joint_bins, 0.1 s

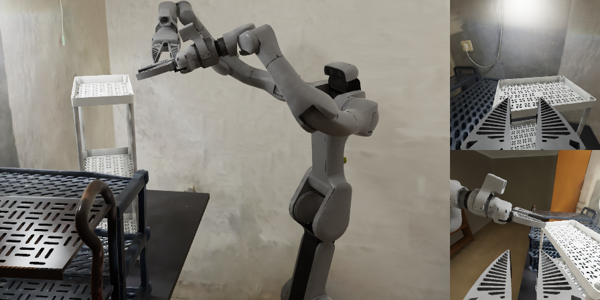R joints 21 -59 -54 -76 50 -60 78, 337 -155 632, 36 85 -38, 92 -39 0, 54. L joints -14 30 49 -91 -124 55 63, 458 -18 629, 87 -37 -31, -39 -92 0, 54. Base. Camera 934 1540 969, -41 -85 -34, -90 44 0

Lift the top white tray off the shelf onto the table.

128 128 128 128 128 128 128 113 128 128 128 128 128 128 128 113 132 126 129
